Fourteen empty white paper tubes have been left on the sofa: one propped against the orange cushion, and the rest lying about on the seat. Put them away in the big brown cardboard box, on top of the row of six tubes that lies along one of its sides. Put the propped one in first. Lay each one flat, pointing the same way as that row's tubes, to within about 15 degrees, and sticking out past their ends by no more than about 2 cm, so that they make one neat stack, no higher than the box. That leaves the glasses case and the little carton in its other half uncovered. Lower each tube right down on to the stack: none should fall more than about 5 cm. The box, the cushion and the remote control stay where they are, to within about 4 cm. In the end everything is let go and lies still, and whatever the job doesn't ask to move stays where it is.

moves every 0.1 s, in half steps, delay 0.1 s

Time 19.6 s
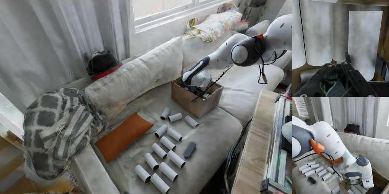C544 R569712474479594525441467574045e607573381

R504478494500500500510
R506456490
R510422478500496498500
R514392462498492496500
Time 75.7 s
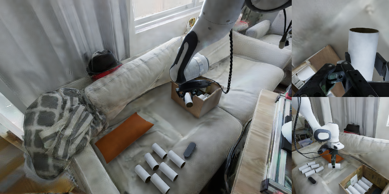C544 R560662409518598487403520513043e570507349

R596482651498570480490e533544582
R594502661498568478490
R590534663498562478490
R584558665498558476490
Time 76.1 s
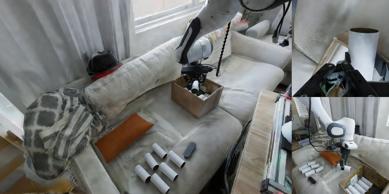C544 R573657428519596480413526542043e575511358

R559592643500548478490
R537618624500542478490
R511644588498536480490
R495660564498532480490
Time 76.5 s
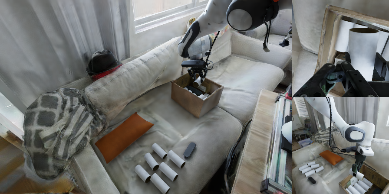C544 R582667446521594474429533562043e580529370

R484668538498528484490
R480672522498524486490
R486656510500516492490
R494638504500510496490e590666515
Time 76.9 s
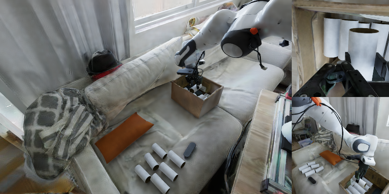C544 R580689449525592470440539570043e586553375

R500606502500506498490e582628511
R504578506
R504546512
R504524514
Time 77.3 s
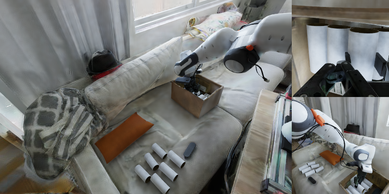C544 R580702447525592469441540570043e593568376

R502514512
R502510508
R504510504e518516502
R508510502e516514502
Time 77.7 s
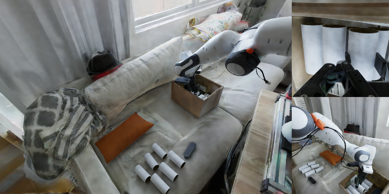C544 R579702448525592469441540571043e596571376

R508510504
R504506504
R498502504
R496500502
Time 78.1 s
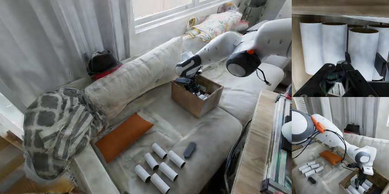C544 R581704449525592469442539572043e598573377

R494498500
hold
hold
hold
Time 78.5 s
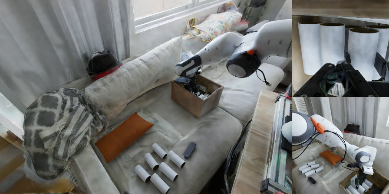C544 R580703449524592469442539572043e598573376

hold
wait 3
R502498498500500500514
R502498498500500500510
R498478502500500500510
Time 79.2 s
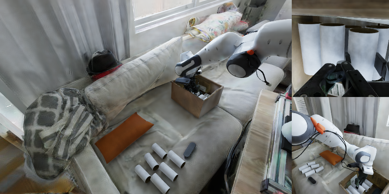C544 R580703449524592469442539572048e598572377

R494456506
R488414510500496502500
R484378510502492502500
R482352494500484506500e428300507
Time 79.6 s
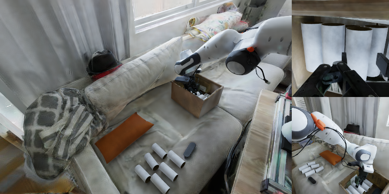C544 R578697451525592471441539571053e594565377

R482338474500478508500e430278493
R473344434498470510500
R467354398496466512500
R454384348494458512512
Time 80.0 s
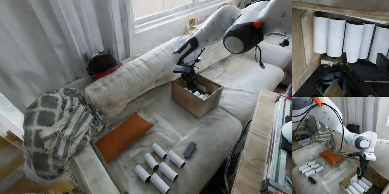C544 R570675453524594477431533564053e585542375

R450412310492452512512
R444446289492444514510
R438464289494438516500
R426476303498434520500
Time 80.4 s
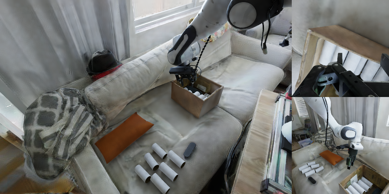C544 R557667428524595481415530543066e576520364

R420482317500432520500
R416492329500430522500
R414502339500430522500
R412516347500430522500
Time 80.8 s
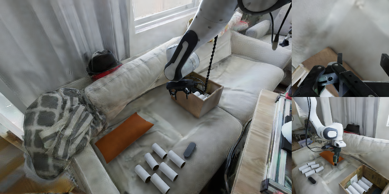C544 R541669400521597488403522510066e570511353

R413526355500430522500
R411540363500430520500
R411554369500432520500
R411574377500436518500
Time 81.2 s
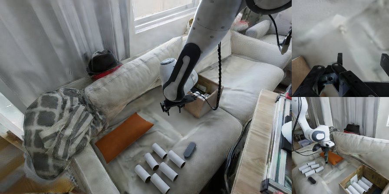C544 R526674376514599492404512476066e565512345

R411594381500438518500
R409614391500442516500
R407630401502446516500
R417640423502456516500
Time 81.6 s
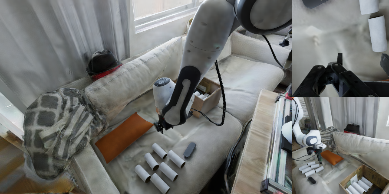C544 R514687354510599494415505448066e559523338

R425646441502462514500
R446630471502474512500
R458612492502482510500
R468574510502490508500
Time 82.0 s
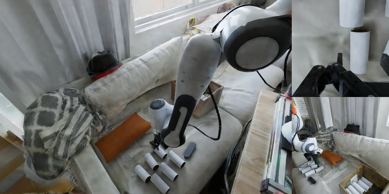C544 R508705344507600495423502436066e555539334

R472542516502494508500
R476518516502496508500
R480506516502496506500
R484502514502496506500
